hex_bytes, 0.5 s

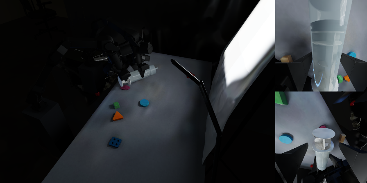R -92 580 797, 21 95 23, -49 -10 87, 86. L 13 619 862, 16 97 -16, 47 -22 -86, 63. Camera 698, 0 67 75, 100 0 0

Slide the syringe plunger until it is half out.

7FB80794E80D84581A007800800800800800800BDE
